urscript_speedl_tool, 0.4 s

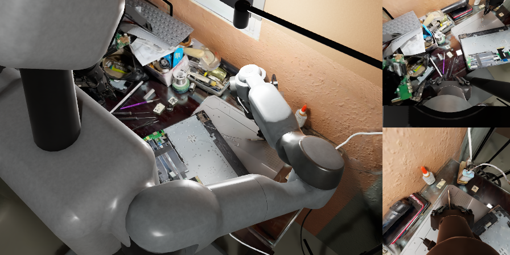R 253 1120 633, 30 95 -2, -5 0 -100, 9. L -254 1015 736, 25 96 9, 33 0 -95, 28. Camera 1147, 0 85 52, 100 0 0

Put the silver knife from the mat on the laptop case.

speedl(in_tool([0.016, -0.002, -0.047, 0.00, 0.00, 0.00]), a=5) # right
rq_move(250) # right
speedl(in_tool([0.000, 0.000, 0.000, 0.00, 0.00, 0.00]), a=5) # left
rq_move(174) # left
